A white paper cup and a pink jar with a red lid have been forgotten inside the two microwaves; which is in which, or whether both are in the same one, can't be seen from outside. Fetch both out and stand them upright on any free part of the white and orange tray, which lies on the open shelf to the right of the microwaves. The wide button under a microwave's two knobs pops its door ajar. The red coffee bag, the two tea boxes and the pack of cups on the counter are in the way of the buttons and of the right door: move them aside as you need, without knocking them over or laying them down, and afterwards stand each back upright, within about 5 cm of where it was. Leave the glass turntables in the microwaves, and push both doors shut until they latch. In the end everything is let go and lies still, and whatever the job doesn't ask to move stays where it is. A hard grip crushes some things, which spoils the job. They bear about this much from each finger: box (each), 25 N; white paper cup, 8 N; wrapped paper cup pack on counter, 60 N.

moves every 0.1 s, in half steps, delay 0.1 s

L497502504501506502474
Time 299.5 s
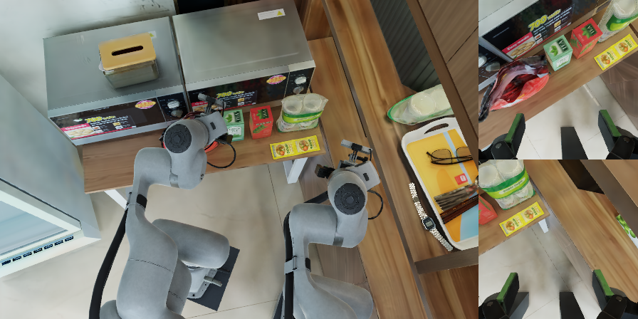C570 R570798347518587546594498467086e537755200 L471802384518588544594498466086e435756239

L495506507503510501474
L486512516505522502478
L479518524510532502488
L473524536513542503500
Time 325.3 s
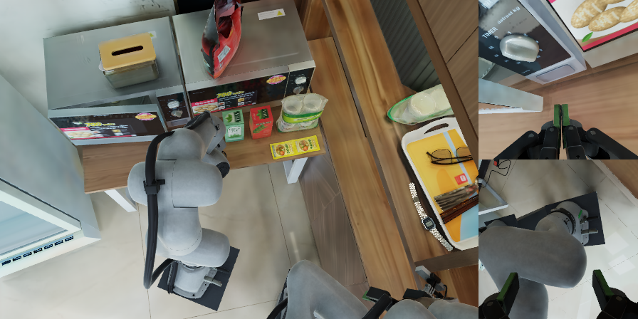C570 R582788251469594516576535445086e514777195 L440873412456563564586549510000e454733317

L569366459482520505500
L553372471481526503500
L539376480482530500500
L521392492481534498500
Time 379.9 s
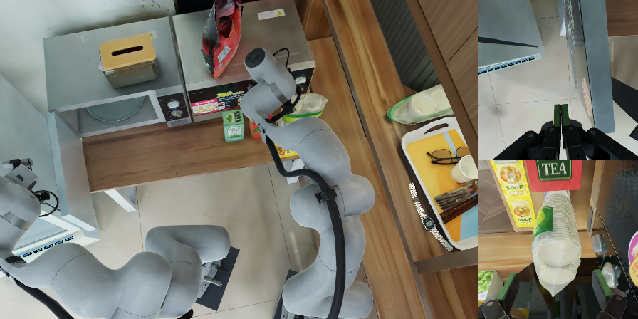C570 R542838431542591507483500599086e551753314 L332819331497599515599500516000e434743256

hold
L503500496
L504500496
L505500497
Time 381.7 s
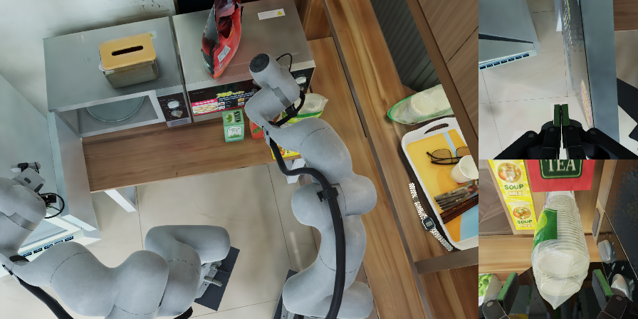C570 R545846430542591506482502598086e553754315 L335828331500599512599498515000e433743256

R513568521 L577518524507514510500
R508556516 L585508522510520511500
R503538514 L591506526513524512500
R497524517 L598506529513528512500
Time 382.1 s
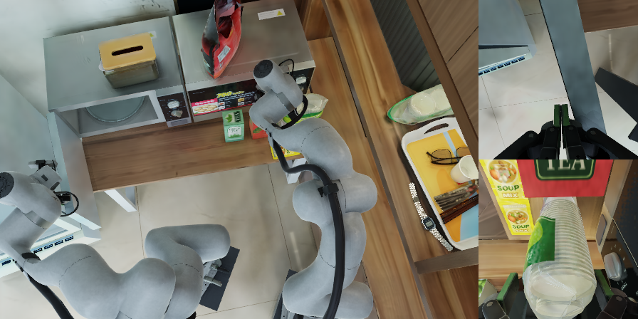C570 R548855431541591506481502598086e554757317 L345831334500599512600499508000e437745251

R495512516 L600506534514532511500
R495510516 L603506535515534512500
R495510516504502500460 L601506541513536513500
R495510516504502500460 L600506543513536513500
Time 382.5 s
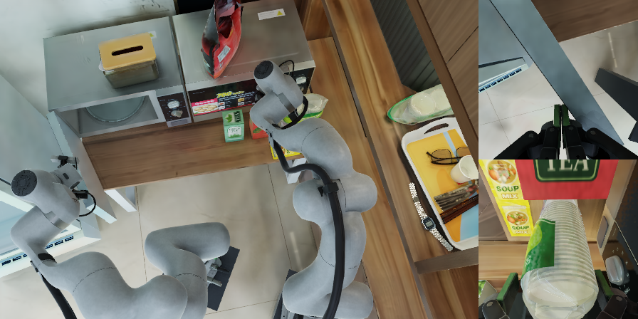C570 R549856431541591506480503598086e554757317 L357831338499599515600502495000e442749244

R496510513504502500460 L598506547513538513500
R495508512503502501460 L595506551513538512500
R495510507502502499460 L591506555513536512500
R495510507500500500460 L589506560513536512500
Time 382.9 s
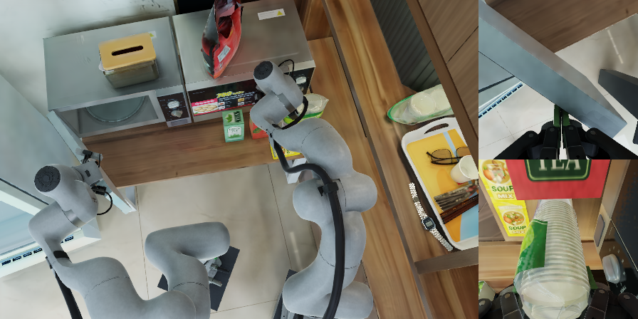C570 R549856432542591507481501598064e554757318 L372831345499598520597506476000e445755237

R495506507500500500460 L586506569513536512500
R496502504501500502460 L584506574513538512500
R496490504 L582506578513538512500
R496476504 L579506581511536512500
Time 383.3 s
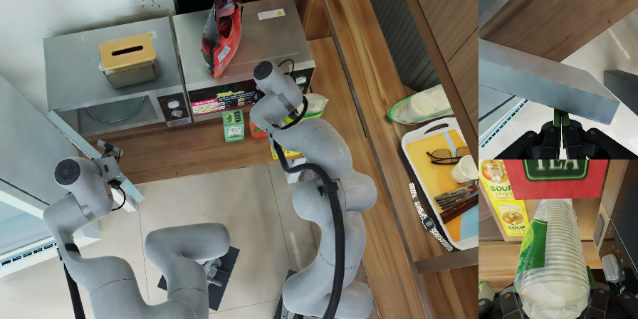C570 R549856432542590508481500598064e554757318 L383831354499597524591511460000e443758234

R496468504 L575508583511536512500
R496462504 L572508585510536511500
R495462503 L566508586510536511500
R496466500 L560510588510536511500
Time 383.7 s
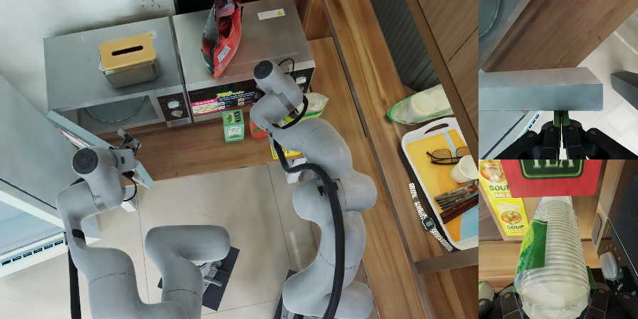C570 R548855433542591508481500598064e554757318 L394831365500596528583516446000e437759235

R496470496 L555510591508536512500
R496474493 L549514592506536512500
R496474493 L542516596505536511500e444452575
R498476492 L533516597505534511500e445448586
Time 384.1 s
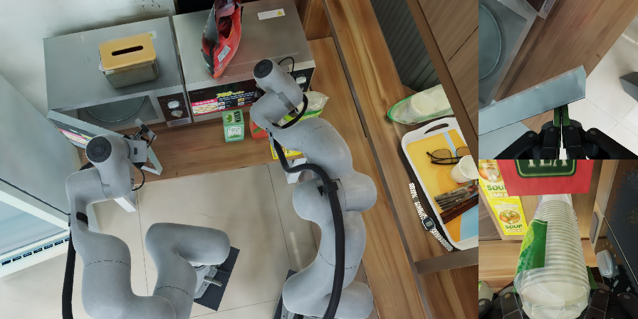C570 R548854434541591509481499598064e554757318 L403830378502594533571522433000e429756241

R499480489 L525514602505534511500
R502486490 L521512604506534512500
R503492492 L514510607506534512500
R502498495 L510512609505534513500
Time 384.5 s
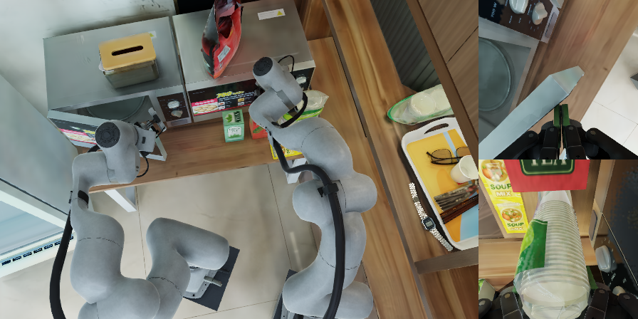C570 R548851433541591508481499598064e554756317 L410830391505593535558526423000e420751251

R501502497 L506512609505534513500
R502504499 L502512611506532512500
R502504499 L498510606505528511500
R502504499 L496510598505522509500
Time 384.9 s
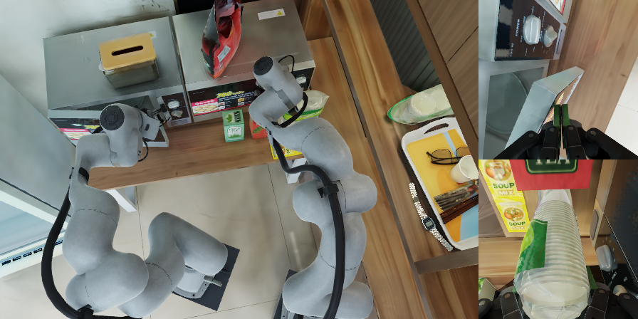C570 R548850433541591508481500598064e554756317 L412831405507593537544531415000e414746265

R502504499 L492508573504516507500
R502504499 L490506565503510505500
R502504499 L488506556503506505500
R500504500 L489506548
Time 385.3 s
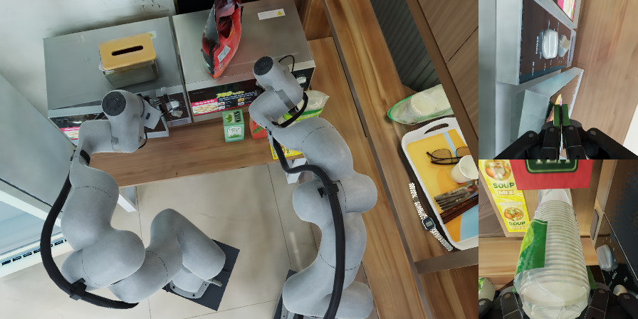C570 R548850433541591508481500598064e554756317 L413831416507593537536532412000e412743277

L489506546
L488504542
L489500544
L487498540505500502500
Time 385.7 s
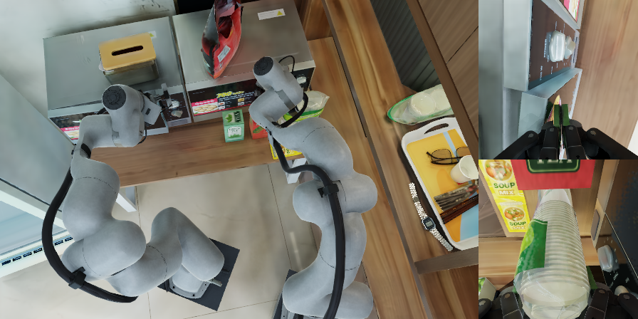C570 R548851432541591508481500598064e554756317 L413832419508593536535531412000e412742281

L488496542506500504500
L486494543506500504500
L484494544506500504500
L486494543508498503500
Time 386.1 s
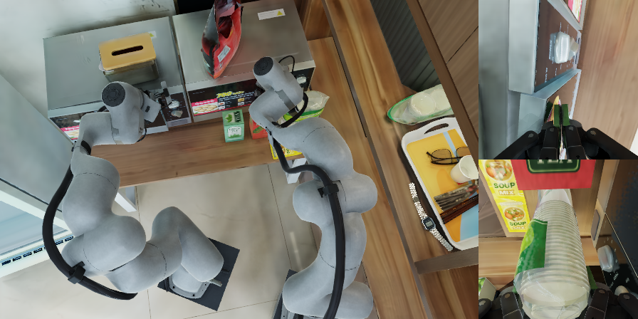C570 R548851432541591508481500598064e554756317 L412833421508593535535530411000e412741284

L485494541509498504500
L487494536509498504500
L487494531509498504500
L488494529508498503500
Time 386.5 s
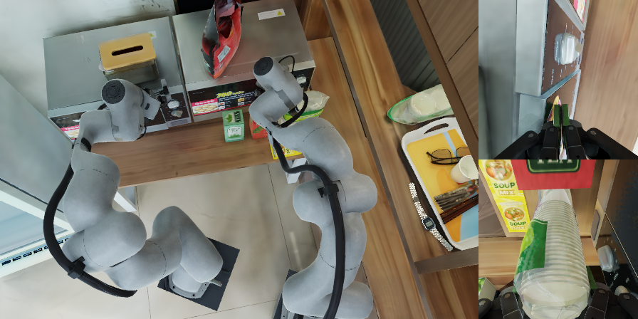C570 R548851432541591508481500598064e554756317 L412833423508593535535530411000e412741286

L488494529508498503500
L487494527508500503500
L488494524506500504500
L488494517504500504500
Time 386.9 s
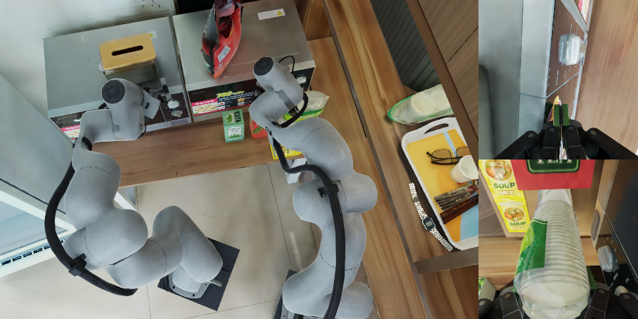C570 R548851432541591508481500598064e554756317 L412833424508593536535531412000e413740287

L488492517506498504500
L488490517506498504500
L488490517506498504500
L488488517506498504500
L488488517506498504500
L488488517506498504500
L488488517506498504500
L488488517506498504500
L488488517506498504500
R507500492 L490486507506498504500
R514498484 L492482497506498504500
R530496462 L502472477504498504500
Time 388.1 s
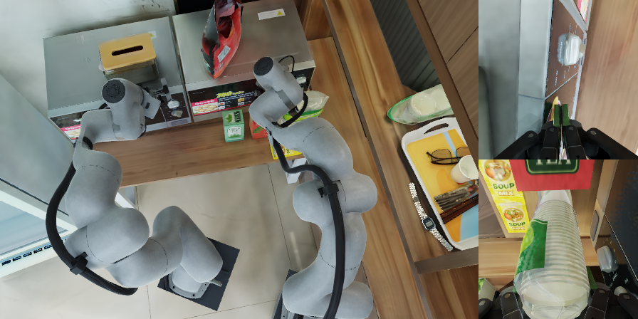C570 R548851433541591508481500598064e554756317 L412833424508593536534531411000e413740288

R544492442 L509464455504498504500
R559484421 L531464442502500508500
R565478407 L554472426499500507500
R565474398 L579488426496502509532
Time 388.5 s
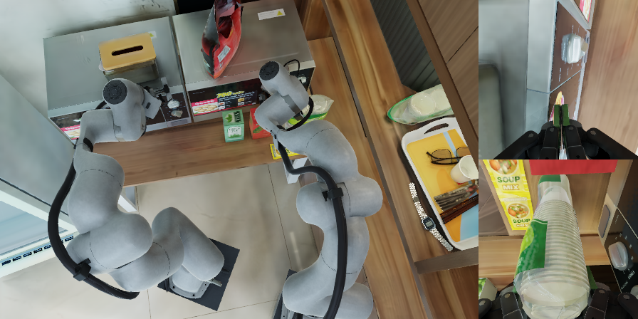C570 R553852428541591508481500598064e556752313 L413828423505592538533535412000e416739284

R562474392 L595498434494502510532
R560474389 L598506446494502510528
R559476390 L598512455492502511519
R559476390 L592516460492500511510
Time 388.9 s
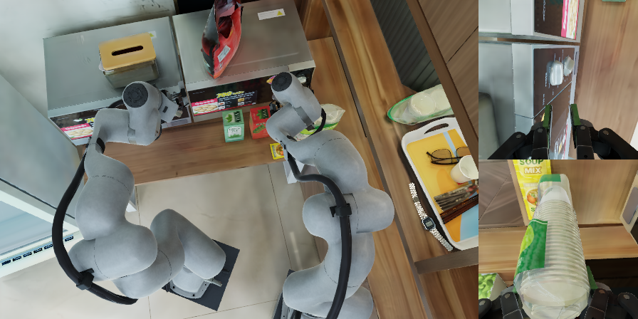C570 R562850417541591508482500598064e558744303 L427826419503592538529536411026e419739280

R559476390 L588520465491500513500
R559474390 L586524470491500513500
R559474390 L587526476491498513500
R560474392 L587528481491498513500
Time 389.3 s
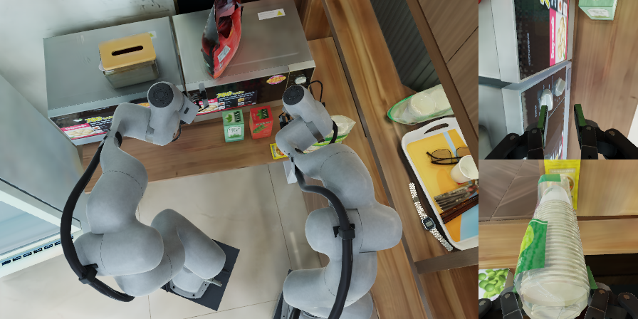C570 R570848404541591507482500598064e558738292 L442827418500593537526535410032e422737282

R558476392 L585528482491498513500
R556478393 L584528484491498513500
R554478394 L581526488491498513500
R554480394 L580524493493496513500
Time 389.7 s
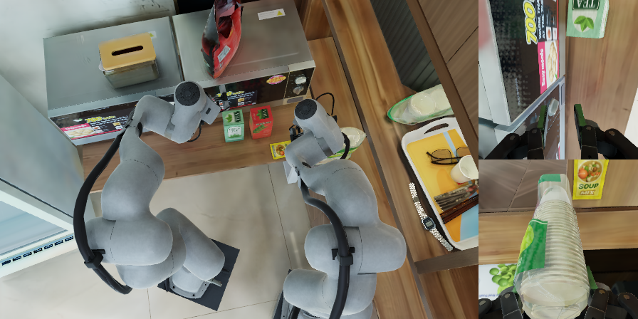C570 R579847391541591507482501598064e557733280 L457830418497594534523534409032e427734288

R554482394 L580522498493496513500
R554484394 L580522500493494513500
R555488396 L582524499493494513500
R554492399 L582524499493494513500
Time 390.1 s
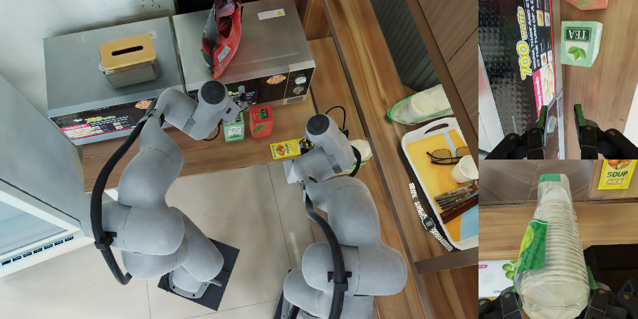C570 R585846380541591507482501598064e554731270 L469833419494594533520534408032e433732294

R554496399 L580526500493494513500
R554502403 L579526501493494513500
R556506407 L576526500493494513500
R559514412 L574526501493492513500
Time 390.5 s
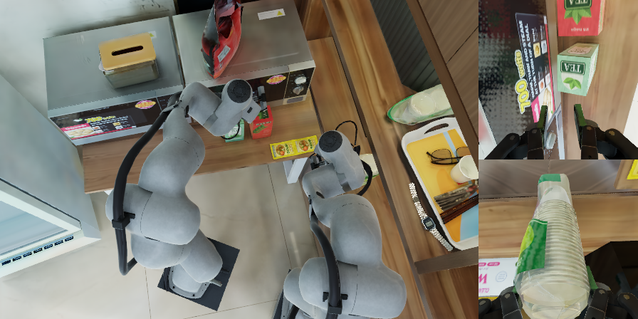C570 R595848365541591507482501598064e552730259 L486836422490594532518534408032e444730303

R560518416 L572526502494492514500
R556528429 L572526502494492514500
R551534441503496496490 L572526502494490514500
R534536461500496496490 L568524502496490513500
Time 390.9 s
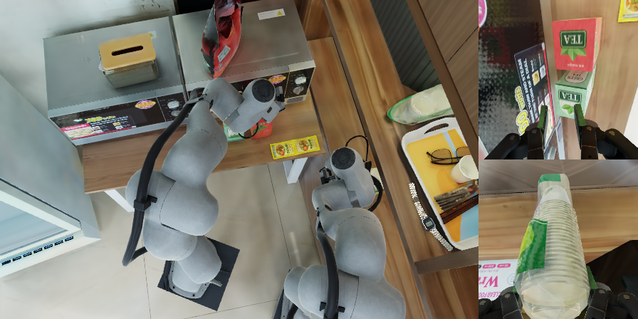C570 R602853354540591507483500598064e551730254 L500840424487594532516534407032e454731309

R521532476 L559522502496490513500
R512526489 L542518499495490512500
R508518498 L530514496496490511500
R506516499 L518510495496490509500
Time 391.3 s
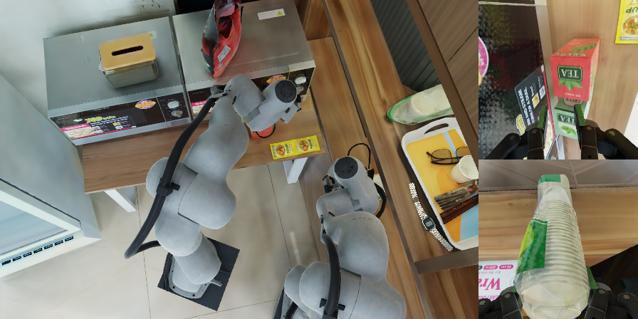C570 R605857351541591507481501598064e551730255 L513843425483593532515535407032e464733315

R505516497 L512506494496490509500
R504516496 L506504490496490509500
R504516496 L501504488495490507500
R504518496 L495502487495490507500
